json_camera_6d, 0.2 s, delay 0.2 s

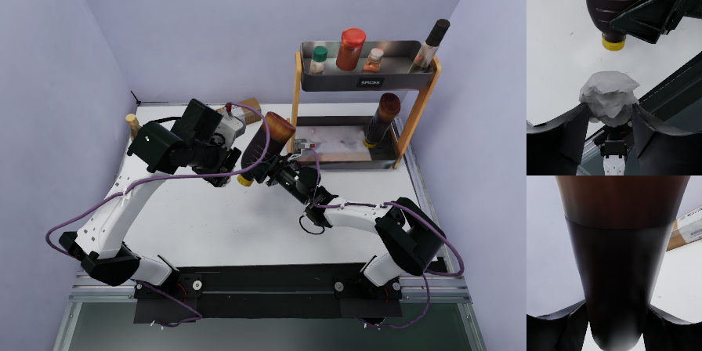R -24 -35 875, -69 -64 32, 50 -11 86, 55. L -111 -9 742, 35 4 93, 77 55 -32, 49. Camera 949, 0 -51 -86
{"right": {"position": [-0.024, -0.035, 0.875], "rotation": [0.517, -0.758, -0.399, 0.502, -0.109, 0.858], "gripper": 0.055}, "left": {"position": [-0.111, -0.009, 0.742], "rotation": [0.530, -0.831, -0.165, 0.770, 0.554, -0.316], "gripper": 0.049}}

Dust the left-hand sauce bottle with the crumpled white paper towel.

{"right": {"position": [-0.032, -0.014, 0.885], "rotation": [-0.038, -0.478, -0.878, 0.662, -0.670, 0.336], "gripper": 0.015}, "left": {"position": [-0.142, 0.005, 0.701], "rotation": [0.517, -0.829, -0.212, 0.763, 0.559, -0.324], "gripper": 0.006}}
